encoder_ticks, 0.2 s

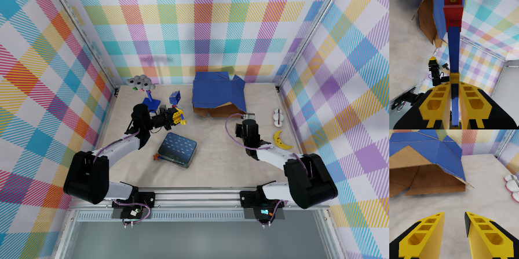R joints 18 79 28 18 19 12, 360 -253 90, 85 -8 -53, -10 -100 0, 35. L joints -17 82 42 31 48 -109, 339 72 232, 42 -90 -11, 43 9 90, 11. Camera -109 0 850, 51 1 -86, 0 -100 -2
2249,2943,2361,2247,2262,2184,35,1860,2985,2525,2401,2591,812,11

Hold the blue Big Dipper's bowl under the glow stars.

2278,2917,2407,2240,2226,2285,36,1860,2985,2525,2401,2591,812,0
